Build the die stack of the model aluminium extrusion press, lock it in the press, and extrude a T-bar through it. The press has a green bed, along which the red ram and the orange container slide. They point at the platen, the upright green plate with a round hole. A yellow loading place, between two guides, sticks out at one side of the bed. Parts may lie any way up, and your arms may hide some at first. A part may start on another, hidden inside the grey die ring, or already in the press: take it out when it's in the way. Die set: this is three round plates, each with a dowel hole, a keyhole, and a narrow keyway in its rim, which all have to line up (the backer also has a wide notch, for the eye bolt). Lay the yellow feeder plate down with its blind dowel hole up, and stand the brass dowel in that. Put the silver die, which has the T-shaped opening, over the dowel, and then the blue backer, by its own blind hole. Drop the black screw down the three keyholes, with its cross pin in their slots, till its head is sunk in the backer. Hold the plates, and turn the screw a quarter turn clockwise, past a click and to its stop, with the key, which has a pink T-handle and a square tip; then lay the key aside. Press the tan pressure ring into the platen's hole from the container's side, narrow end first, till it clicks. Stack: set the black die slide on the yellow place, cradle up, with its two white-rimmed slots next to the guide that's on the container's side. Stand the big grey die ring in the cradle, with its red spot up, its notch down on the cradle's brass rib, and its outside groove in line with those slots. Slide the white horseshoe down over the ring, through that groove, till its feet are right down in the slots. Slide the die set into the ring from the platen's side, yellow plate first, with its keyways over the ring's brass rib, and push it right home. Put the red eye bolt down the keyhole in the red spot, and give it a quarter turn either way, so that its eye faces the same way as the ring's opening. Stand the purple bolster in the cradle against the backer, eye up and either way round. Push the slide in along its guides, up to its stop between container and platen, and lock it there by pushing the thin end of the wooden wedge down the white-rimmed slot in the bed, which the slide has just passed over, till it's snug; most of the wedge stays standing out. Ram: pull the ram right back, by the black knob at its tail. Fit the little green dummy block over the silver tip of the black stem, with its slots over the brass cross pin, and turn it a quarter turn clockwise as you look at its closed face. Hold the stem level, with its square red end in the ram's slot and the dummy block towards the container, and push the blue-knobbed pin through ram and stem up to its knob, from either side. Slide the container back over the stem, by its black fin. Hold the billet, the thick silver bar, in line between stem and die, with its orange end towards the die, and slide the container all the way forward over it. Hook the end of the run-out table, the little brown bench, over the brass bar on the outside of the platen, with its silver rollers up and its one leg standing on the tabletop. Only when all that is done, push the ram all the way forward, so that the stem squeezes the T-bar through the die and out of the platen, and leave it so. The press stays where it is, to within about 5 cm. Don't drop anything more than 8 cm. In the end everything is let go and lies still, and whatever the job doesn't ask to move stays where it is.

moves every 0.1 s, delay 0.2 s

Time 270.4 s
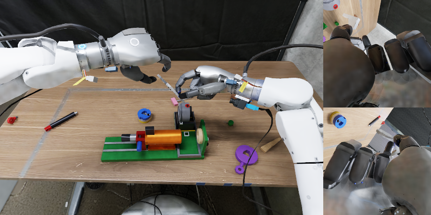C548 R510591347415538463530478407004e576605249 L496581357526582550574449545025e386570271

L501506502
L502510504
L503510504500499500500
L504508503
L504507503
L504507503
L502504502
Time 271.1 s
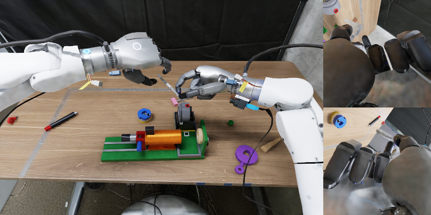C548 R510591347415539463530478407004e576605249 L497585359525582551574449545025e387572272

L503503502
L503504503
L503505503
L503503502
L502501501
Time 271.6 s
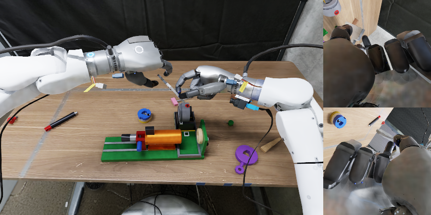C548 R510591347415539463530478407004e576605249 L498588360525582551574449545025e389573272

hold
hold
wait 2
L501499500500500499476
L501499500500500499476
hold
